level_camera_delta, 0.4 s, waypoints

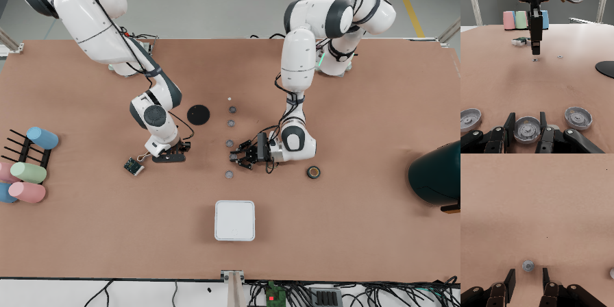R -245 1024 371, -2 100 1, -100 -2 -5, 38. L 1 1046 357, -94 34 2, 3 0 100, 35. Camera 1061, -1 94 33, 100 1 0

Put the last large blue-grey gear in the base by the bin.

R501526501499501498501 L500500500500500500466
